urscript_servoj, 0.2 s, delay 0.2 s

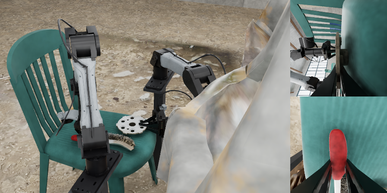R joints 123 116 50 -22 -3 -66, -169 -64 432, -6 0 -100, -16 99 1, 30. L joints -45 172 69 -78 69 -90, -3 92 423, -91 -41 1, -1 1 -100, 5. Camera 415 -1039 1296, -29 80 -52, 94 34 0
servoj([2.1445, 2.0259, 0.8715, -0.3859, -0.0544, -1.1586]) # right
rq_move(176) # right
servoj([-0.7827, 3.0000, 1.2039, -1.3600, 1.2028, -1.5672]) # left
rq_move(241) # left

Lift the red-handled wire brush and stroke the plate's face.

servoj([2.1430, 2.0631, 0.8708, -0.3802, -0.0223, -1.1595]) # right
rq_move(255) # right
servoj([-0.7831, 3.0019, 1.2049, -1.3410, 1.1986, -1.5715]) # left
rq_move(255) # left
